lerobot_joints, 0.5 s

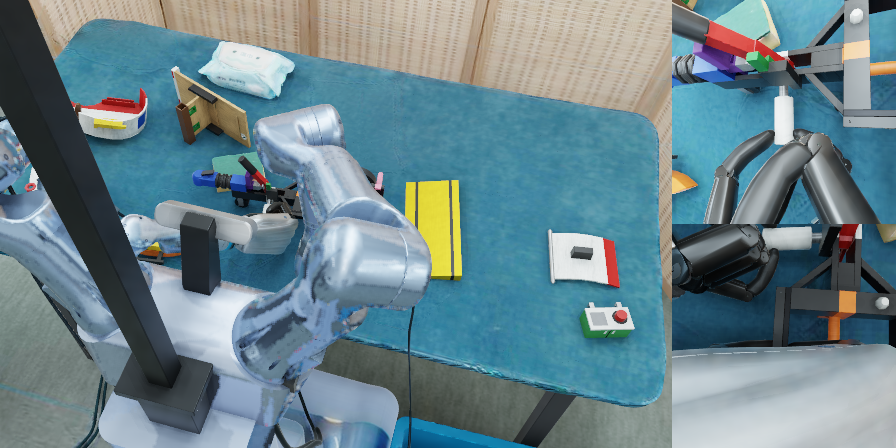R joints 112 -117 -31 -94 16 79 -341, 368 -45 49, -8 50 -86, 99 16 0, 4, tips -4 101 103, -23 106 135, -25 80 84, -39 82 69, -57 80 62. L joints -41 -107 -11 -95 47 45 158, 345 46 44, 51 40 -76, 16 -91 -38, 15, tips 23 95 109, 55 109 137, 46 80 85, 53 84 62, 67 80 48. Camera -353 -277 1058, 57 15 -80, 27 -96 1
{"right_j1.pos": 112.4, "right_j2.pos": -116.8, "right_j3.pos": -31.4, "right_j4.pos": -94.3, "right_j5.pos": 16.4, "right_j6.pos": 79.0, "right_j7.pos": -340.6, "right_grip.pos": 4, "right_thumb_x.pos": -3.6, "right_thumb_y.pos": 101.2, "right_thumb_z.pos": 103.1, "right_index_x.pos": -23.2, "right_index_y.pos": 106.4, "right_index_z.pos": 134.6, "right_middle_x.pos": -24.6, "right_middle_y.pos": 80.5, "right_middle_z.pos": 83.6, "right_ring_x.pos": -39.2, "right_ring_y.pos": 82.0, "right_ring_z.pos": 69.1, "right_little_x.pos": -56.7, "right_little_y.pos": 80.0, "right_little_z.pos": 61.6, "left_j1.pos": -40.9, "left_j2.pos": -107.2, "left_j3.pos": -11.2, "left_j4.pos": -95.3, "left_j5.pos": 46.9, "left_j6.pos": 45.4, "left_j7.pos": 157.8, "left_grip.pos": 14, "left_thumb_x.pos": 23.5, "left_thumb_y.pos": 95.3, "left_thumb_z.pos": 109.0, "left_index_x.pos": 54.6, "left_index_y.pos": 108.7, "left_index_z.pos": 136.5, "left_middle_x.pos": 46.2, "left_middle_y.pos": 79.9, "left_middle_z.pos": 84.7, "left_ring_x.pos": 53.1, "left_ring_y.pos": 84.2, "left_ring_z.pos": 61.8, "left_little_x.pos": 66.8, "left_little_y.pos": 80.2, "left_little_z.pos": 48.3}

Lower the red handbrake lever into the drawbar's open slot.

{"right_j1.pos": 112.4, "right_j2.pos": -116.8, "right_j3.pos": -31.4, "right_j4.pos": -94.3, "right_j5.pos": 16.4, "right_j6.pos": 79.0, "right_j7.pos": -340.6, "right_grip.pos": 0, "right_thumb_x.pos": -3.8, "right_thumb_y.pos": 101.2, "right_thumb_z.pos": 103.5, "right_index_x.pos": -23.2, "right_index_y.pos": 106.4, "right_index_z.pos": 134.6, "right_middle_x.pos": -24.6, "right_middle_y.pos": 80.5, "right_middle_z.pos": 83.6, "right_ring_x.pos": -39.2, "right_ring_y.pos": 82.0, "right_ring_z.pos": 69.1, "right_little_x.pos": -56.7, "right_little_y.pos": 80.0, "right_little_z.pos": 61.6, "left_j1.pos": -41.7, "left_j2.pos": -106.6, "left_j3.pos": -12.0, "left_j4.pos": -94.4, "left_j5.pos": 46.8, "left_j6.pos": 43.8, "left_j7.pos": 156.8, "left_grip.pos": 0, "left_thumb_x.pos": 23.6, "left_thumb_y.pos": 95.2, "left_thumb_z.pos": 109.3, "left_index_x.pos": 54.5, "left_index_y.pos": 108.3, "left_index_z.pos": 136.4, "left_middle_x.pos": 46.2, "left_middle_y.pos": 79.9, "left_middle_z.pos": 84.7, "left_ring_x.pos": 53.1, "left_ring_y.pos": 84.2, "left_ring_z.pos": 61.8, "left_little_x.pos": 66.8, "left_little_y.pos": 80.2, "left_little_z.pos": 48.3}
